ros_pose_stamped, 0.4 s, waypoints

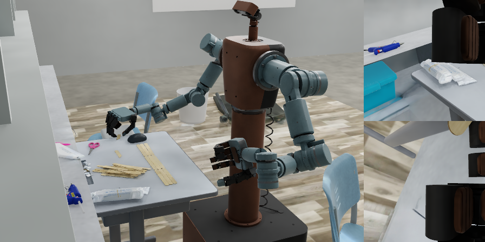R 541 -416 1, 8 4 -100, -100 5 -7, 32, tips -74 -76 106, -77 -117 114, -54 -128 112, -14 -82 63, 5 -92 53. L 358 419 150, 94 -1 -33, -1 -100 0, 147, tips -81 47 121, -118 210 87, -92 222 82, -12 82 61, 8 92 53. Camera 938 1682 849, -32 -88 -34, -94 34 0
right_pose: {position: {x: 0.5410, y: -0.4158, z: 0.0007}, orientation: {x: -0.690, y: 0.723, z: -0.012, w: 0.041}}
right_gripper: {position: 0.0316}
right_thumb: {thumb_x: -0.0736, thumb_y: -0.0763, thumb_z: 0.1056}
right_index: {index_x: -0.0766, index_y: -0.1170, index_z: 0.1137}
right_middle: {middle_x: -0.0539, middle_y: -0.1281, middle_z: 0.1117}
right_ring: {ring_x: -0.0142, ring_y: -0.0823, ring_z: 0.0632}
right_little: {little_x: 0.0053, little_y: -0.0921, little_z: 0.0528}
left_pose: {position: {x: 0.3582, y: 0.4195, z: 0.1505}, orientation: {x: 0.816, y: -0.005, z: 0.578, w: 0.004}}
left_gripper: {position: 0.1468}
left_thumb: {thumb_x: -0.0808, thumb_y: 0.0469, thumb_z: 0.1207}
left_index: {index_x: -0.1180, index_y: 0.2103, index_z: 0.0867}
left_middle: {middle_x: -0.0924, middle_y: 0.2224, middle_z: 0.0819}
left_ring: {ring_x: -0.0121, ring_y: 0.0824, ring_z: 0.0611}
left_little: {little_x: 0.0083, little_y: 0.0916, little_z: 0.0529}

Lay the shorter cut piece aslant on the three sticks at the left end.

right_pose: {position: {x: 0.5409, y: -0.4161, z: -0.0019}, orientation: {x: -0.690, y: 0.723, z: -0.010, w: 0.039}}
right_gripper: {position: 0.0187}
right_thumb: {thumb_x: -0.0729, thumb_y: -0.0788, thumb_z: 0.1029}
right_index: {index_x: -0.0734, index_y: -0.1098, index_z: 0.1105}
right_middle: {middle_x: -0.0495, middle_y: -0.1170, middle_z: 0.1070}
right_ring: {ring_x: -0.0142, ring_y: -0.0820, ring_z: 0.0627}
right_little: {little_x: 0.0053, little_y: -0.0920, little_z: 0.0528}
left_pose: {position: {x: 0.3581, y: 0.4194, z: 0.1504}, orientation: {x: 0.816, y: -0.005, z: 0.578, w: 0.004}}
left_gripper: {position: 0.1467}
left_middle: {middle_x: -0.0923, middle_y: 0.2222, middle_z: 0.0820}
left_ring: {ring_x: -0.0121, ring_y: 0.0824, ring_z: 0.0610}
